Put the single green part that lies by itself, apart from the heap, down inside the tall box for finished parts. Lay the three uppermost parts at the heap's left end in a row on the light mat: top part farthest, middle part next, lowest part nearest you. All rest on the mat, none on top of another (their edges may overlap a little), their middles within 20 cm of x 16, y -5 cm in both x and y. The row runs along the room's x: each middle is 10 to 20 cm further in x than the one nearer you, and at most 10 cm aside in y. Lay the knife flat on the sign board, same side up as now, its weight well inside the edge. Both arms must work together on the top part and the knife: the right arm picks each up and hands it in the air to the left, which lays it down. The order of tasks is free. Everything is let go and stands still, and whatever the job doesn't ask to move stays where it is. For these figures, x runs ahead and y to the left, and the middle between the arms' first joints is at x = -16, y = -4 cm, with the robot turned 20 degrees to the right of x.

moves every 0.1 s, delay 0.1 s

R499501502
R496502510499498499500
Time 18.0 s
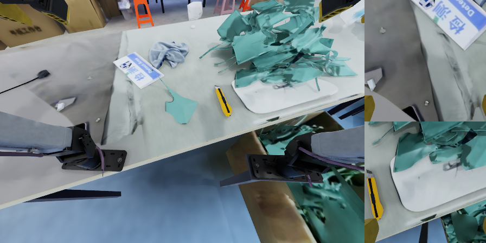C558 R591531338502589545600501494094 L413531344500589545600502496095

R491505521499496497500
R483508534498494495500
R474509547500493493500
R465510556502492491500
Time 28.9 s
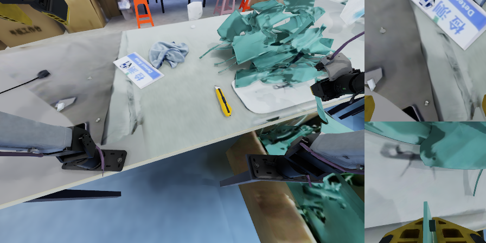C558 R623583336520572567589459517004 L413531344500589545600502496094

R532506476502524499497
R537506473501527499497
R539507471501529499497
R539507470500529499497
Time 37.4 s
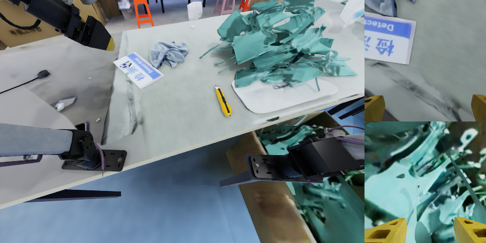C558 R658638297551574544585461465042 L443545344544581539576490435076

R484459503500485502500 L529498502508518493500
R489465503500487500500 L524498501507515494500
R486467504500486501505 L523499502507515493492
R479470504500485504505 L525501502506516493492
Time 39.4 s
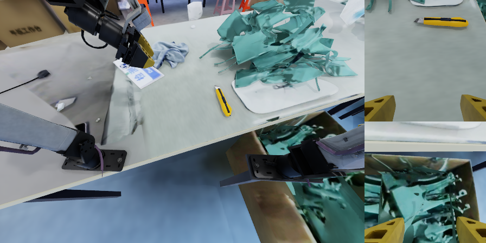C558 R642582298520573565592463513047 L475556344575565508516494401057

R470457514503505506500 L528499499505518491500
R477462513502505505500 L524496500505515492500
R477467514502509506500 L516490501505510492500
R473471516501512509500 L509485502505506493500
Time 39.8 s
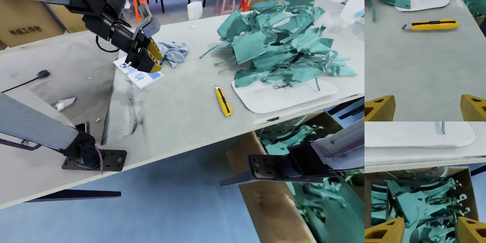C558 R635571302521572566594466508047 L481560343578563499502495400057

R471471517501514509500 L507485502504504494500
R469474518501516509500 L506486501503503494500
R469480519500518509500 L505488501502503495500
R467486519500519510500 L505490501502502496500
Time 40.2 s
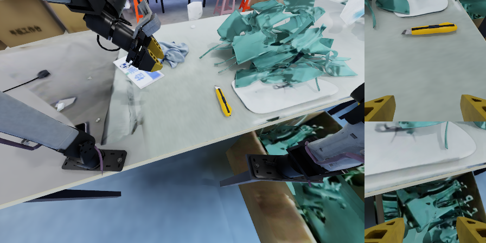C558 R624563309523573565596472499047 L482558344579561498500497400057

R466492516500521510500 L503493501501501497500
R467500512500522510500 L501498500
R468505510500523509500
R470507508501517507500
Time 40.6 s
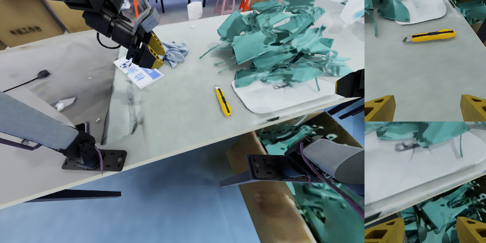C558 R610562317522575562597480489047 L483556344581558498499499400057

R472506508502512505500
R474506508504507504500
R472506510505503503500
R472508511506501502500
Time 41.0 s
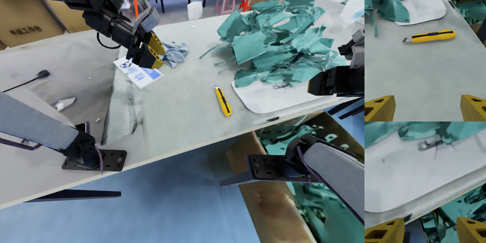C558 R597566319518577561598488487047 L483556344581558498499499400057

R471507512507499502500
R472507513508499502500
R472506513508499501500
R472506514509500501500
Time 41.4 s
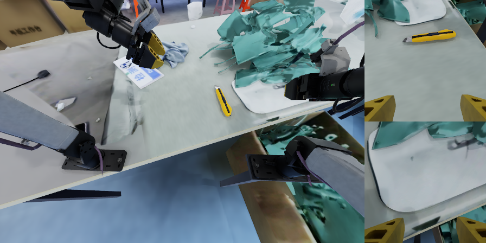C558 R584572321508576565600493496047 L483556344581558498499499400057

R472507514509500502500
R473507515510501502500
R472505516511502502500
R471504518512501503500
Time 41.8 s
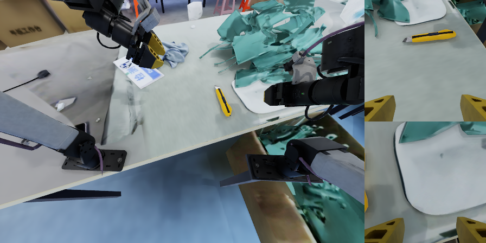C558 R571579323500575566600496504047 L483556344581558498499499400057

R471505519512501503500
R471505520512502504500
R468504520512501504500
R479496519512502504500
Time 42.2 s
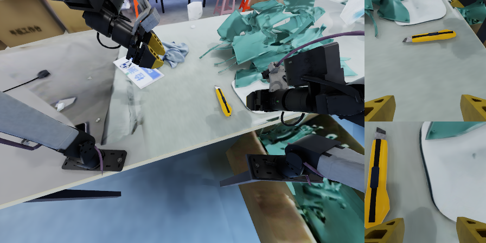C558 R560586324494574567599498511047 L483556344581558498499499400057

R481494519512503504500
R481493518512502505500
R478495517511500504500
R484493514510501504500
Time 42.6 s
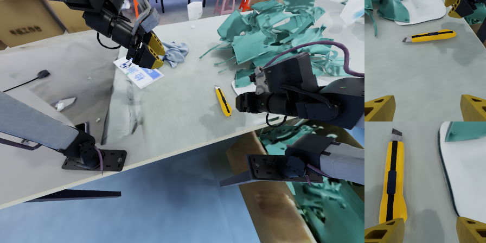C558 R553589327491572569599500513047 L483556344581558498499499400057

R487492514509501503500
R488491513509501503500
R487491512509501503500
R489493510508501502500
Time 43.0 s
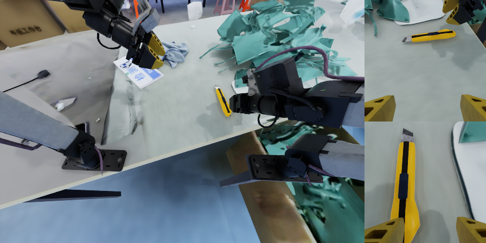C558 R549591328489571570599502514047 L483556344581558498499498400057

R490493510508501502500
R491493510508501502500
R491493510508501502500
R491493509508500502500
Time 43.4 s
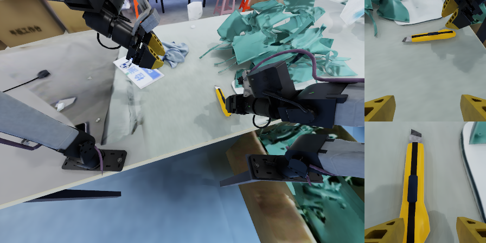C558 R546592329487570570599502515047 L483556344581558498499498400057

R494491508507501502500
R496490508507501501500
R498489507506502501500
R499490507506502500500
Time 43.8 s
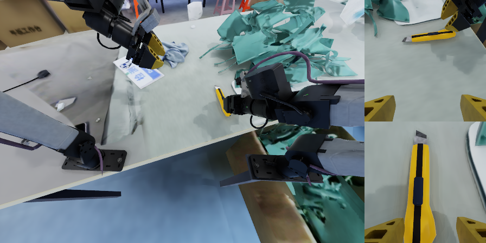C558 R545592329486569571599503516047 L483556344581558498499498400057

R499491506506502500500
R499491506506501500500
R499492505505501500500
R500494504503501500500
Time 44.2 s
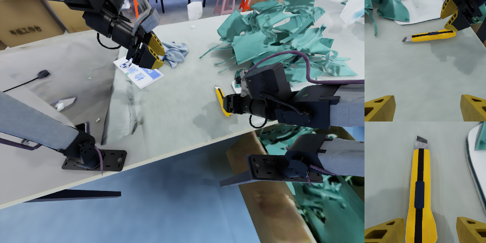C558 R545591331487566574599503515047 L483556344581559498499499400057

R500496502
R500498501
R499498501
R499498500
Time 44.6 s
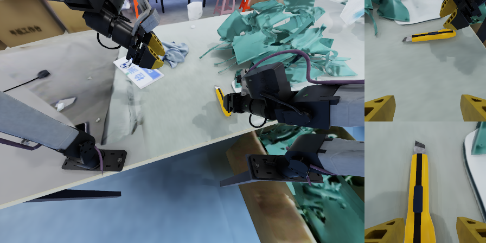C558 R545590331487565575599503514047 L483556344581559498499499400057

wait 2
R492508507500500498500
R485518514500501496500
R484525523500501496500
R485523531
R488508533506502504500
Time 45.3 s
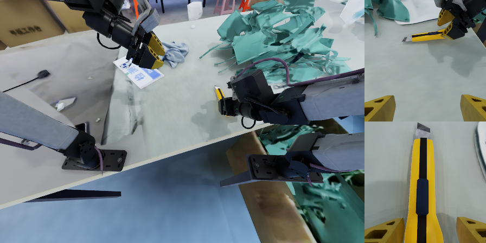C558 R542601333493571570599495515047 L483556344581559498499499400057

R488499533508501506500
R491496522506500505500
R493497513503499503500
R494496507502498503460
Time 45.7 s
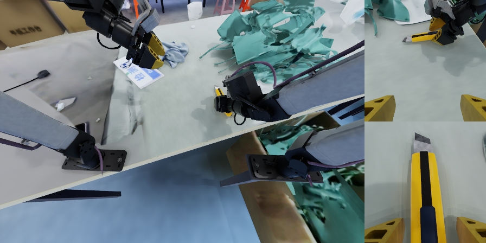C558 R541602340493566575599497512047 L483556344581559498499499400057

R495498505501498502460
R497500503499498501473
R498501503499499501473
R498500503499499501473
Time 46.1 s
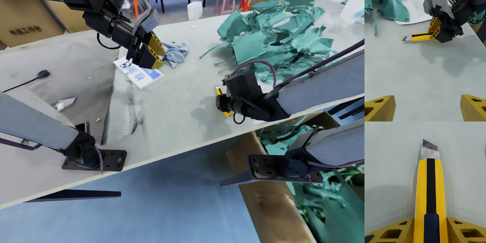C558 R540601341491565575599498513027 L483556344581559498499499400057

R494481503500498501490
R492462502500496501490
R488458501500488500490
R486464499500482500490
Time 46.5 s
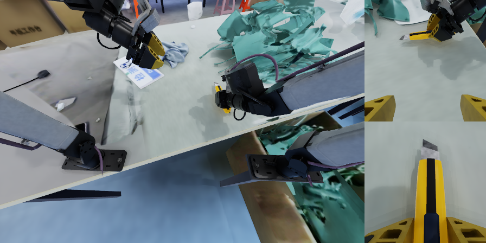C558 R536591343486563577598501517027 L483556344581559498499499400057

R486483494497476496490
R483493491495473494490
R478487493496471496490
R473478496499470499490
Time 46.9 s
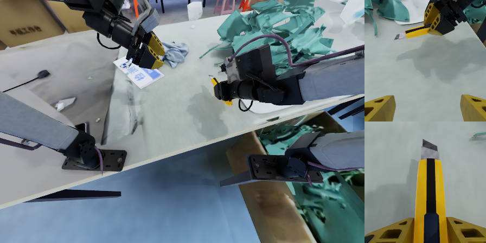C558 R533587343472566570592499539027 L483556344581559498499499400057

R472474497500470500490
R472475495500469500490
R473477493499469500490
R473479492499469500490
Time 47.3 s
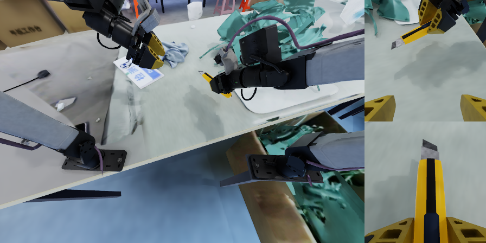C558 R525578345454564561579499562027 L483556344581559498499499400057

R474483491498469499490
R474486490497469499490
R475485489497469499490
R475484488497469500490
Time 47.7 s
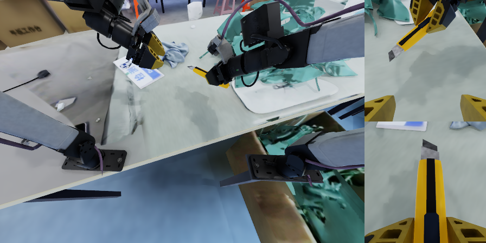C558 R518572346439565546559498581027 L483556344581559498499499400057

R475483487497468500490
R476484486496468500490
R477484486496468500490
R478485484496469500490
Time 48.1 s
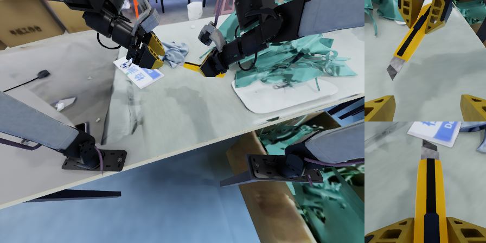C558 R511565347429564528534497594027 L483556344581559498499499400057

R479485483495469500490
R479485481494469500490
R486491480494477500490
R494498478493485500490
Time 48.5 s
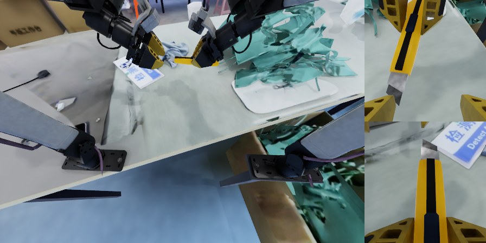C558 R504559349424565511509494599027 L483556344581559498499499400057

R501503477492491500490
R500502481493494500490
R499500485494496501490
R499499487494497501490
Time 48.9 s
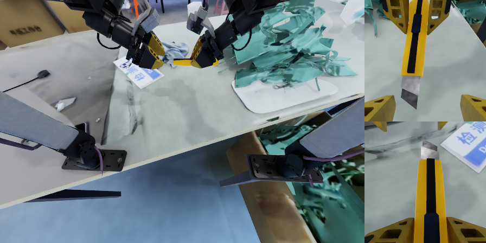C558 R505560345425566505504497600027 L483556344581559498499499400057

R498499490495497501490
R498499493497498501490
R498499496
R499500498
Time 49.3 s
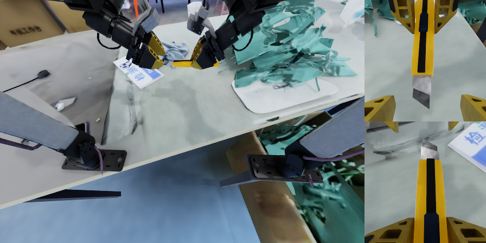C558 R505560343424565501502501600027 L483556344581559498499499400057

hold
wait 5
L510504501499502501500
L518506502498503501500
L522508504498504502500
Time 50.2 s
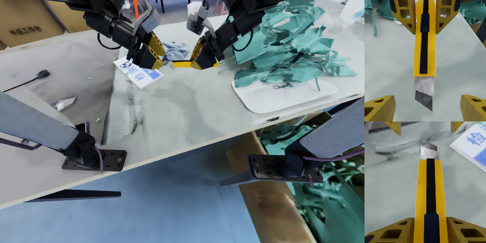C558 R504560343424565500501501600027 L485558343580559495497496400057

L516502506
L513498508
L511498506503500499500
L512500506503500499500
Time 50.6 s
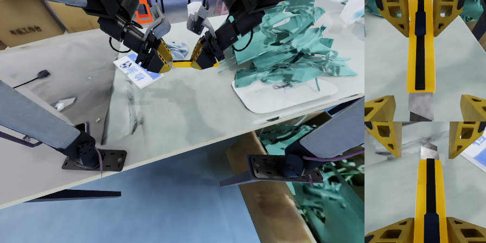C558 R504560343424565500501501600027 L489560343579560492495494400057

L512502505
L510504505
L509505504
L509507503
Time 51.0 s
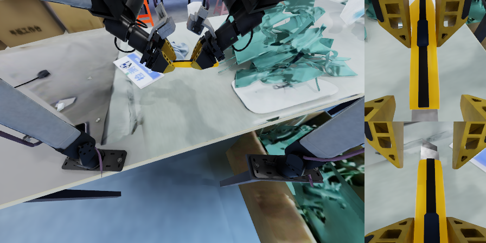C558 R504560343424565500501501600027 L492561344580560493494496400057

L507507502
L505505502
L503503502
L502502502501500500460
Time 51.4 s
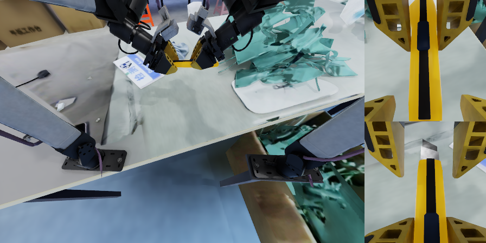C558 R504560343424565500501501600027 L494562344580560493495496400057

L502503501500500500460
L501503501500500500462
L501503501500500500474
L501503500500500500474
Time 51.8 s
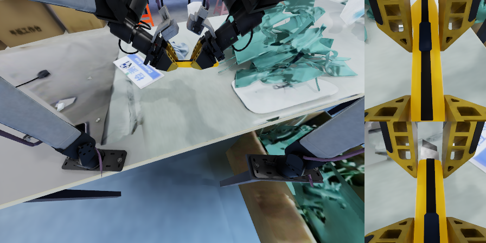C558 R504560343424565500501501600027 L494562344580560494495497400026

L501502500500500500474
hold
hold
hold
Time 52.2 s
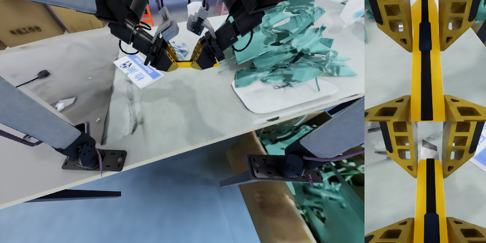C558 R504560343424565501501501600027 L494562344580559494495497400026

hold
R499499500500500501526
R499499500500500501526
R511490500500500501523 L496501501
R524482498 L492496501
R534473497 L489494501
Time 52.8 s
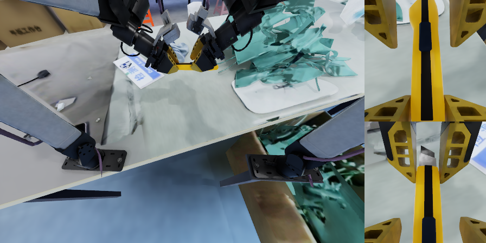C558 R506560343424565500501501600053 L494564344579561493495495400026

R528473498 L490494500
R528473497500503502500 L487494502501500499490
R530477495499507503500 L485493503
R538480499497514504500 L482495506501496500490
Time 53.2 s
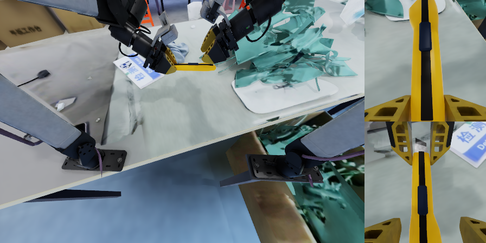C558 R514553345423564504506500600053 L491565345578562494497494400026

R543483503497519506500 L481497510502493500490
R542488504495522507500 L480501513502489502490
R540489507495523508500 L479501518503485503490
R539488511496524508500 L478499523505482503490
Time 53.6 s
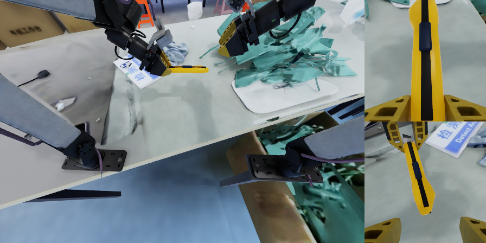C558 R528549347422560520527503596053 L486570347576566499506491401026

R539487512497524508500 L478497527506481502490
R539487512497524508500 L478496527506480501490
R539486512497524508500 L479495527506480501490
R539487513497524508500 L480494525507479500490
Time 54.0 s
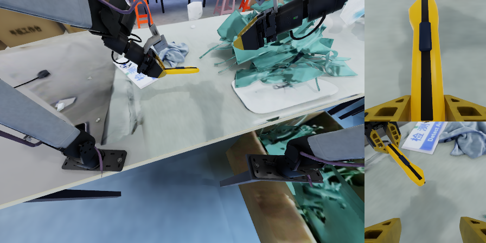C558 R541545352426555538551508586053 L479575353571570512525492403026

R540487513498524508500 L480493526508478500490
R541488513498525508500 L478493527509477500490
R542489513498525508500 L477492529509476499490
R542489514498526508505 L476492531509475499490
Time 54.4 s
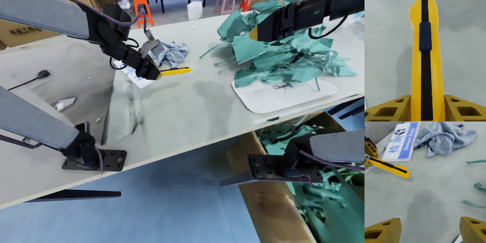C558 R553542356433551555569515571053 L473580357564572526544494411026

R543491515498527507505 L475492532509475499490
R544492515498528507500 L475491533510475500490
R545493516498528506500 L474490533510475500490
R545494517498529506500 L473490533510475500490
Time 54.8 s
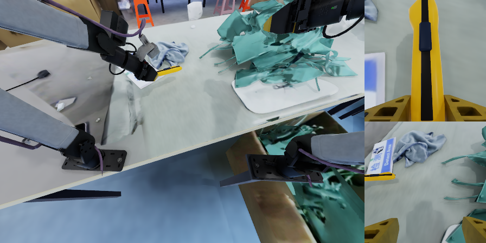C558 R565540360444547568583523551057 L467585362554574541563496423026

R544495517498529506500 L473490533510475500490
R545496517499528505500 L473490532510475500490
R547496517499527505500 L473492532510475501490
R549497519500523504500 L471494533510475500490
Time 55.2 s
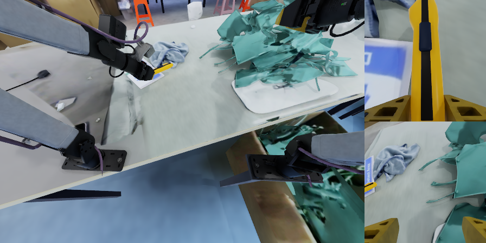C558 R576539365459546579591530529057 L460587368541574554579501439026

R550500520499520503500 L469496534510475499490
R550504523499518502500 L467497534510475498490
R549502524500518502500 L466495535511475497490
R547500525502517501500 L467492535512476496490
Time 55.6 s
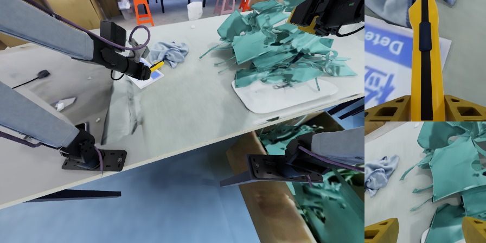C558 R589543370470548583593536512057 L452591374527573563591502458026

R547499526502517500500 L468490535513476496490
R548501526502517500500 L470488534514476496490
R548502526502518500500 L471487532514475497490
R537499519502514499500 L477485526512481497490
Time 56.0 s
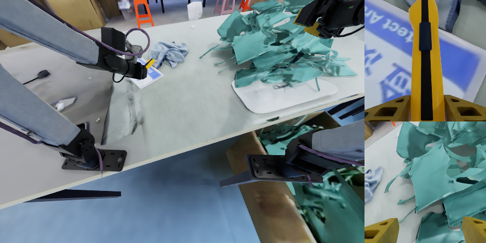C558 R600546377480548585592539499057 L446594381515569571597502478026

R535498518502514499500 L479486523512483498490
R534496517503513499500 L481487521511485498490
R536497518503513499500 L481489520510486498490
R530498514502511498500 L484488516509489499490
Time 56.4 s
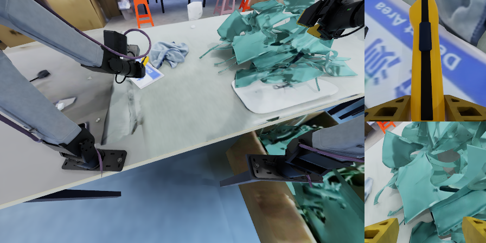C558 R607548381487548587591541491057 L442595384506566575600501491026

R527497512502510498500 L486489515508492499490
R525495511502509498500 L487490514508494500490
R526494511502509498500 L487494513507496500490
R525496510502509498500 L487494512507496500490
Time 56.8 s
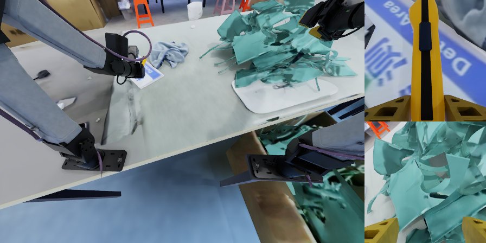C558 R610550383490548587590542487057 L441597385504565576600500495026

R524497509501509498500 L488493512507497500490
R523497509501508498500 L490491512507497500490
R523497509501508498500 L491491512507498500490
R522497508502508497500 L491491512507498500490
